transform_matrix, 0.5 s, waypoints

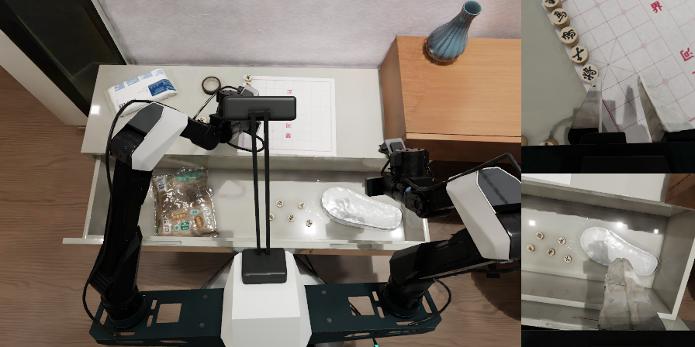R 236 -318 371, 48 4 -88, 9 -100 0, 0. L 461 18 332, 60 -37 -71, -53 -85 -1, 40. Camera -27 -2 1230, 32 0 -95, -4 -100 -1
right matrix: 0.875 0.088 0.476 0.236 0.078 -0.996 0.041 -0.318 0.478 0.001 -0.879 0.371; gripper: 0.000
left matrix: 0.596 -0.533 0.601 0.461 -0.381 -0.846 -0.373 0.018 0.707 -0.007 -0.707 0.332; gripper: 0.040

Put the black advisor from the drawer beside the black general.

right matrix: 0.875 0.088 0.477 0.236 0.078 -0.996 0.041 -0.318 0.478 0.002 -0.878 0.371
left matrix: 0.322 -0.891 0.319 0.319 -0.638 -0.453 -0.623 -0.065 0.700 -0.003 -0.714 0.336; gripper: 0.041
